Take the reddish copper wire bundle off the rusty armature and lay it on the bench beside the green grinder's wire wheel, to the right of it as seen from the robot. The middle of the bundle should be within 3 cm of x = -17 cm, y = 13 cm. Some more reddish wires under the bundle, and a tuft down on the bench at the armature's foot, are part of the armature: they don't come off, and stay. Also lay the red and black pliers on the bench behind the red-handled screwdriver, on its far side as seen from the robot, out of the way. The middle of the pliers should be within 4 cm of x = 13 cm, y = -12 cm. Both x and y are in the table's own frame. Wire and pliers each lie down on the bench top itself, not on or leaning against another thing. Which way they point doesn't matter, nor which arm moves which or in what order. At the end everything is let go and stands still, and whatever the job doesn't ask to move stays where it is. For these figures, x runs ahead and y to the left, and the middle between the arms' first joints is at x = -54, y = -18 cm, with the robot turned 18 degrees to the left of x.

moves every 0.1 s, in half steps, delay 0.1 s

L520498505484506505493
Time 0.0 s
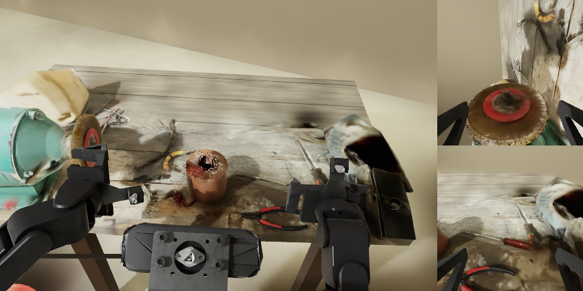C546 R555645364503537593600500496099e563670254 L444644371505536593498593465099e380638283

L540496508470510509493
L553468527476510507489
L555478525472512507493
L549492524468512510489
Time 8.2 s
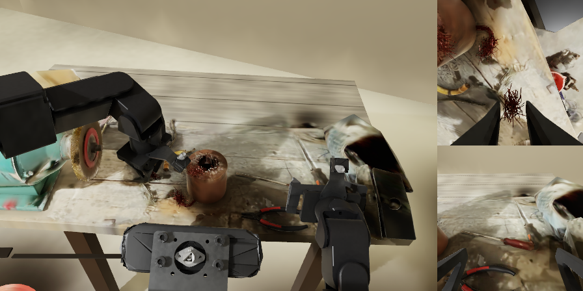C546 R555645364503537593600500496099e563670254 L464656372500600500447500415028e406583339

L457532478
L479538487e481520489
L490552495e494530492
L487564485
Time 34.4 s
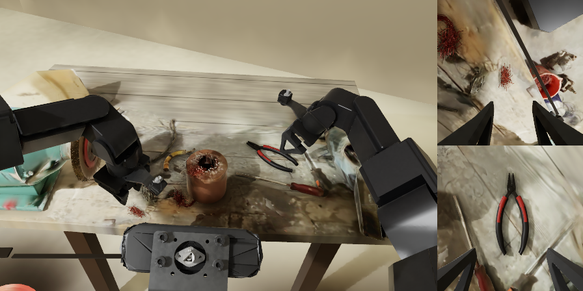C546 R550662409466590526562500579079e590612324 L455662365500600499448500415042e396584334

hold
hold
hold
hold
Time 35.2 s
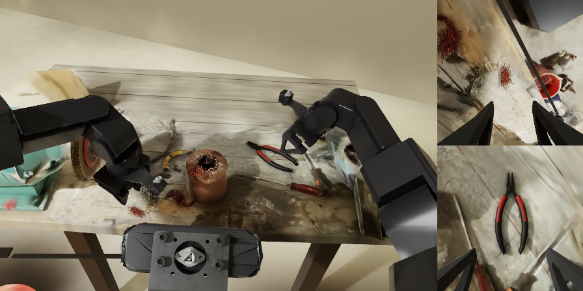C546 R550662409466590526562500579079e590612324 L455662365500600499448500415042e396584334

hold
hold
hold
hold
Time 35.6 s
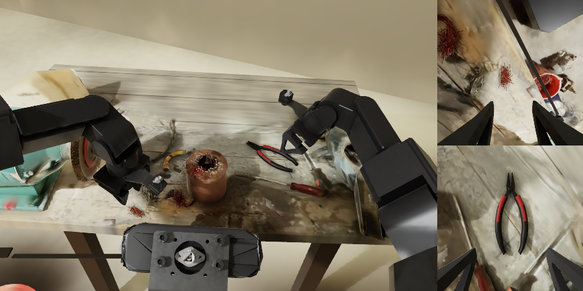C546 R550662409466590526562500579079e590612324 L455662365500600499448500415042e396584334

done
